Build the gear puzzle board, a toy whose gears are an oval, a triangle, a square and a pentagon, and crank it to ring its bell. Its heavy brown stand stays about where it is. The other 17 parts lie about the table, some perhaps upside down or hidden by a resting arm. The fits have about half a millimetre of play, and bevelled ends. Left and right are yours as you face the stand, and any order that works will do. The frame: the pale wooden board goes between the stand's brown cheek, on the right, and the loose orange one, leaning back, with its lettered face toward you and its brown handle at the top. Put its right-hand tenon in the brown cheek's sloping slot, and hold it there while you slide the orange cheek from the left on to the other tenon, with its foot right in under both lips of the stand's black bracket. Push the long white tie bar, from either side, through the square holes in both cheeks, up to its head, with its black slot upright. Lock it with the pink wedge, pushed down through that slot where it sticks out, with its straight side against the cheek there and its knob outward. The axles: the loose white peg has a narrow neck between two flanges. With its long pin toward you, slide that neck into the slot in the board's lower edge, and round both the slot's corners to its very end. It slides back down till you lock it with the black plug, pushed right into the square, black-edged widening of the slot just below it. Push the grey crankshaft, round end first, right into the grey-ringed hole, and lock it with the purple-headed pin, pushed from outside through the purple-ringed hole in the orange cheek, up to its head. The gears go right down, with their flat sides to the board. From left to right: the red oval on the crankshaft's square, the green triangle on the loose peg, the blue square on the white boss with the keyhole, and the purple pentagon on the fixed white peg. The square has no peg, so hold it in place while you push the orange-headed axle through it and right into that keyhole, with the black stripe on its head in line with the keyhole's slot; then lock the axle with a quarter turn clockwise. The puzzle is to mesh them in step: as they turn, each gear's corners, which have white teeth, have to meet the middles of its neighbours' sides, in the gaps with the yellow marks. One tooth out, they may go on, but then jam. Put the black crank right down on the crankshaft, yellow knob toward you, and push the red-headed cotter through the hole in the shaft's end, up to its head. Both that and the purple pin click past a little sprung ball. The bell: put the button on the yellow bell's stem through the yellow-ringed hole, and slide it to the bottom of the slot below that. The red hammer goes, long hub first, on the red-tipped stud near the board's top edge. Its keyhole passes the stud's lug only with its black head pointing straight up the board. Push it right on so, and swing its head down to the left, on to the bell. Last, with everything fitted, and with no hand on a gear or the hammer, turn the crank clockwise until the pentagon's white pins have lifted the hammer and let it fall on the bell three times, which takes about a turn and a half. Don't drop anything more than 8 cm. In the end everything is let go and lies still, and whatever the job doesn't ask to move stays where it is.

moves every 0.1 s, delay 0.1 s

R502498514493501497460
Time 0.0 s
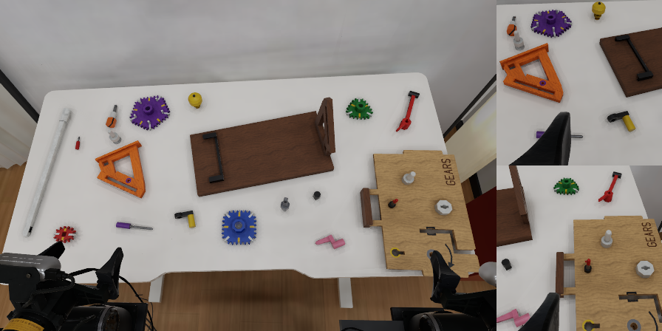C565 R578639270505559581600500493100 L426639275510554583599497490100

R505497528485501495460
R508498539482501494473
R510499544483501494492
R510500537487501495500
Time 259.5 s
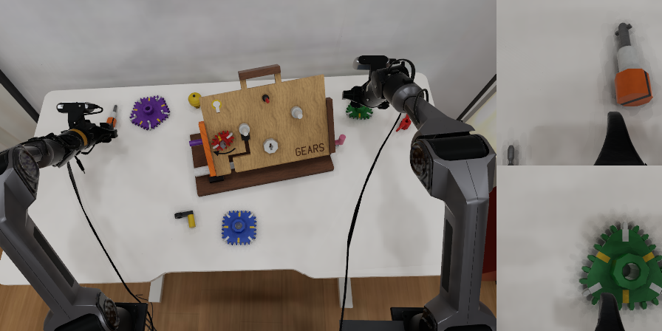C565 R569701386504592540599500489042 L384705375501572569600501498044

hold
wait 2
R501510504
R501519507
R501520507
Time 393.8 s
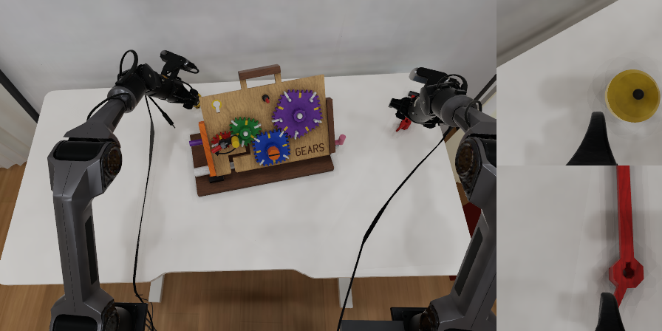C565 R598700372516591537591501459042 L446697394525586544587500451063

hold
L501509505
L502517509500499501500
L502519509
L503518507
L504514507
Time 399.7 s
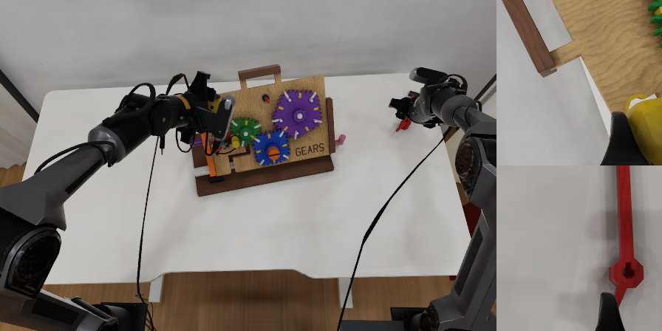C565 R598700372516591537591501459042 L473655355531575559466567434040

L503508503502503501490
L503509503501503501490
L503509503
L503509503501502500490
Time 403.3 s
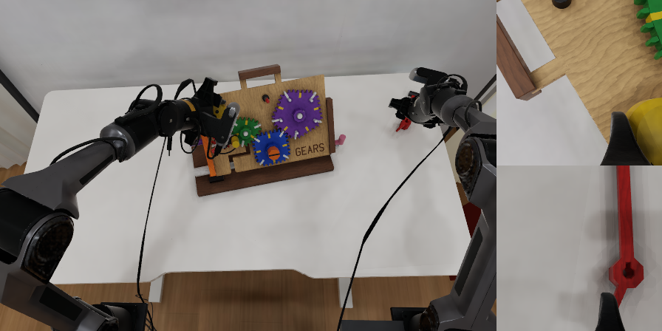C565 R598700372516591537591501459042 L474662357533575557460566437040

L499503504
L499503504
L498503504
L498505506
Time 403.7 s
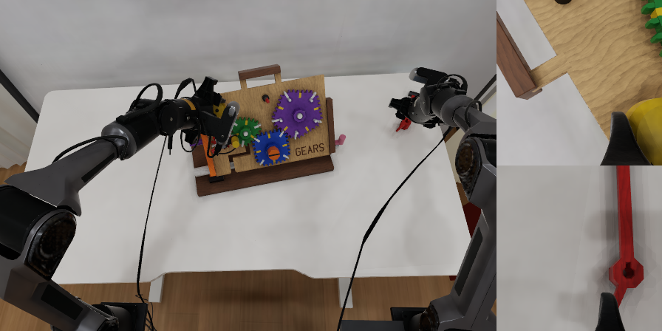C565 R598700372516591537591501459042 L474663358533575558460567437040

L499504505
L499503503
L499501502
L500501502
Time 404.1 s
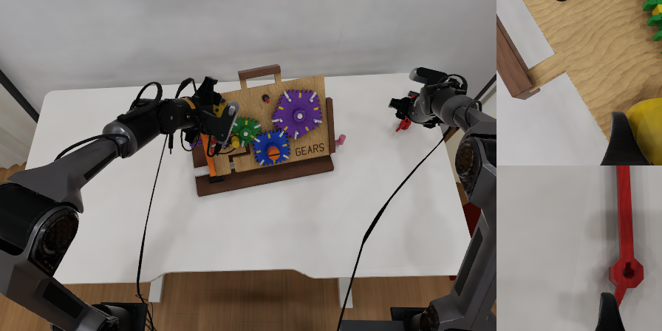C565 R598700372516591537591501459042 L474664359534575557459567437040

L500501502
L500501502
hold
hold
L500500500
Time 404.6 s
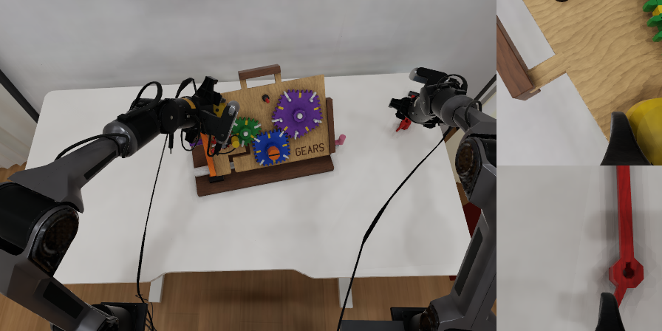C565 R598700372516591537591501459042 L474664359534575557459566437040

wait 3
L501500500
L502500500
hold
L501500500
hold
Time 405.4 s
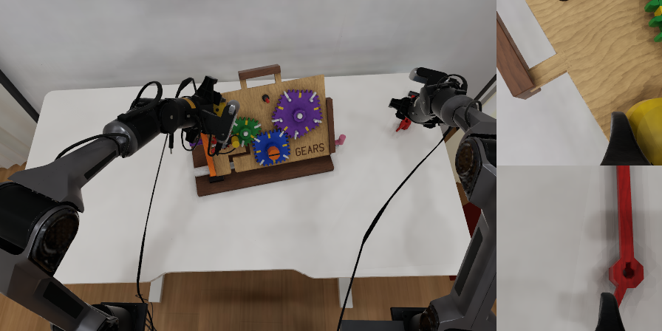C565 R598700372516591537591501459042 L474664359534575557461566436040

L500500499
L501502498
L501505496499501501490
L501507494
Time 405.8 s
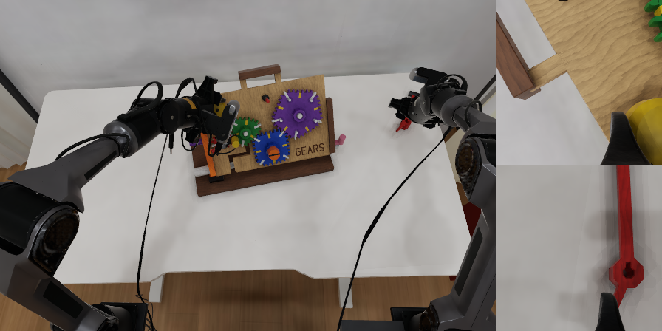C565 R598700372516591537591501459042 L474664359533575557460566437040

L501507494
L501507493
L500507492
L500508490
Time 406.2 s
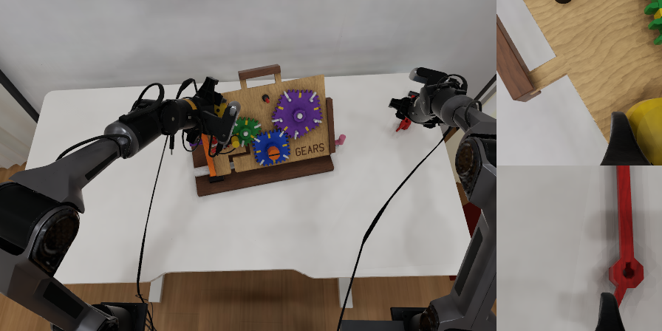C565 R598700372516591537591501459042 L474664359534574558460567437040

L500509489
L499510488
L499511487497501501490
L500512486496501501490
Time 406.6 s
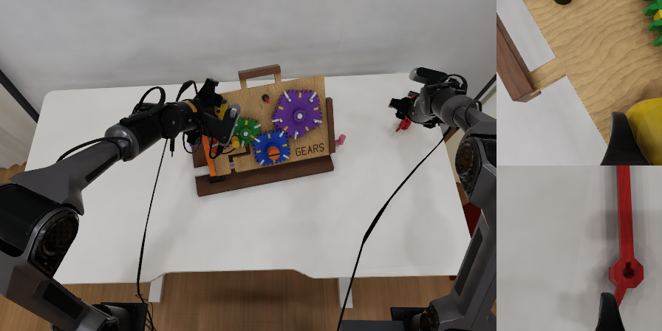C565 R598700372516591537591501459042 L475664359534573560461569439040

L500513485496501502490
L500513486495501502490
L500512486495501501490
L500512486494502502490
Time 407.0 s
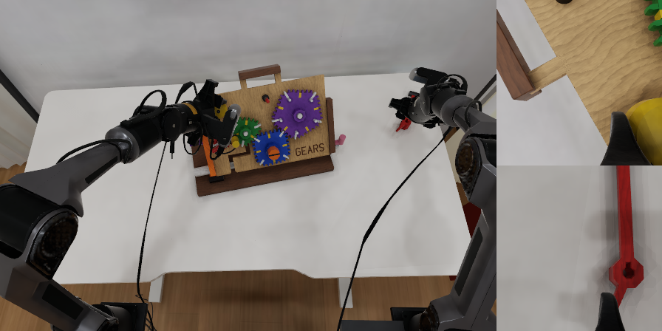C565 R598700372516591537591501459042 L474664359534572561461569439040

L500512486494502502490
L500512486494502502490
L500511487495502502490
L500500500500500500490
L500500500
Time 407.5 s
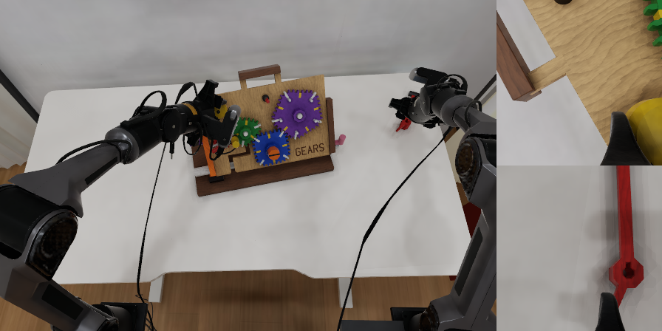C565 R598700372516591537591501459042 L474664359534572561461569440040

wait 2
L500502498
L500502498
L500502498
hold
L499500500498500501490
L498500502496501501490
L499502503496501501490
L500502504497501501490
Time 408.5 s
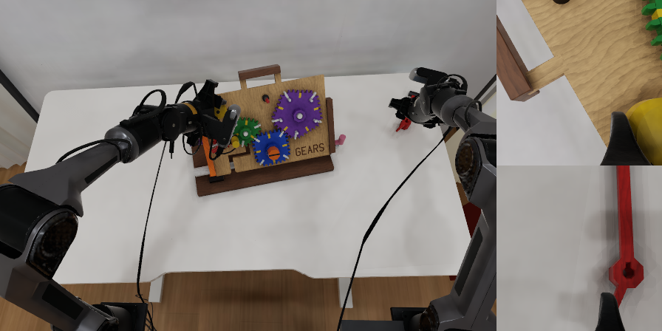C565 R598700372516591537591501459042 L474665358533574559460567438040

L501501505
L501499506501499499490
L502501505
L502504503500500500490
L502504502
L502505501
L503506500
L503507499
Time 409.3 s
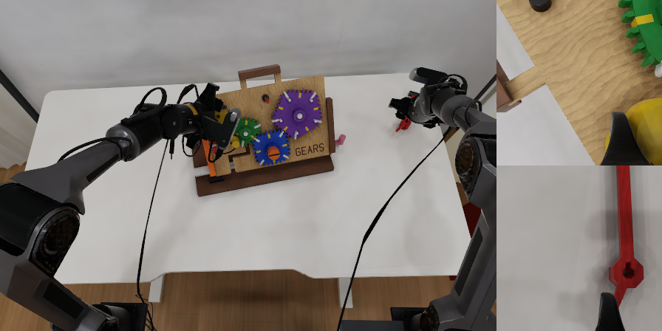C565 R598700372516591537591501459042 L474667357533576556458565436040

L500500500
hold
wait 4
L500500501500500500518
L500500501500500500518
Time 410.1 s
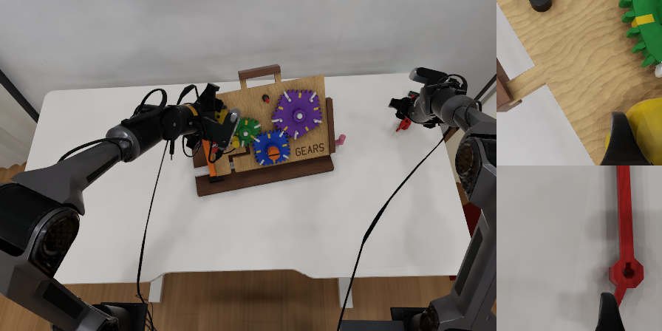C565 R598700372516591537591501459042 L474667357533576556459565436042

L500500501500500500515
L501494504503500499500
L501494505503499499500
L501494504503500499500
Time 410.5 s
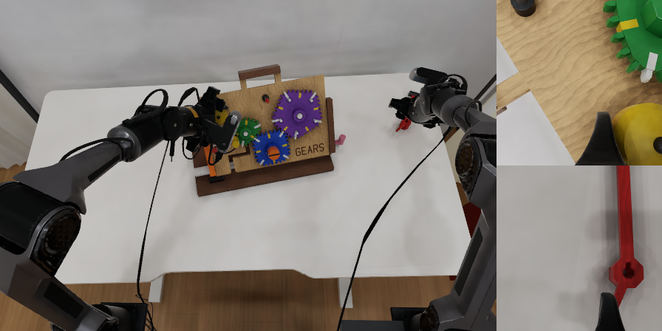C565 R598700372516591537591501459042 L474669355532578553458562434057

L501494504503500499500
L501495504
L500495503
L500496502
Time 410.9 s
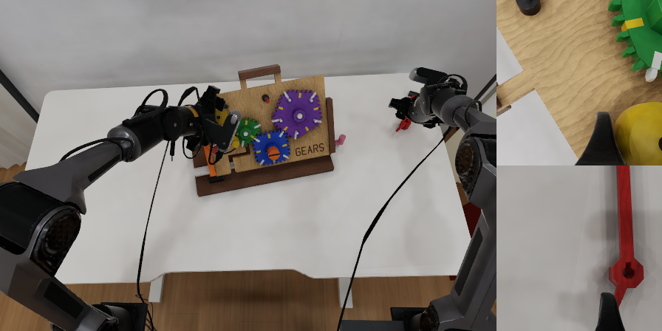C565 R598700372516591537591501459042 L474668356533577555458564435057

L500497501
L500498501
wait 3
R502509504
R504517507
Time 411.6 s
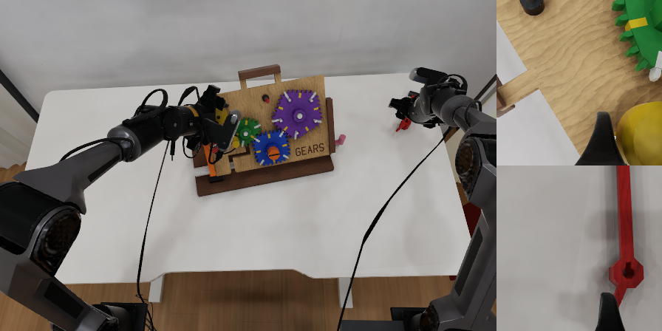C565 R598700372516591537591501459042 L474668356533577555458564436057

R504519508
R505518508
R505514509
R506511509
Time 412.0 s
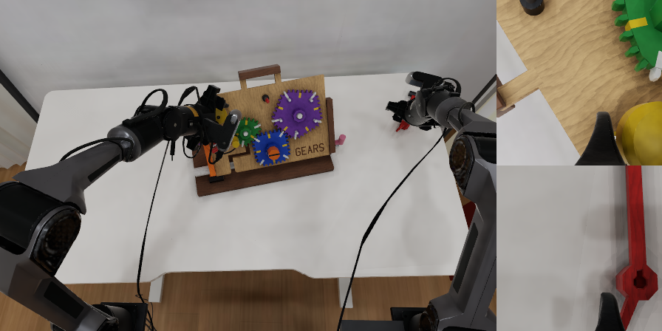C565 R598707374515592536591501459042 L474668356533577555458564436057

R505510507
R505508506
R505507505
R505507505
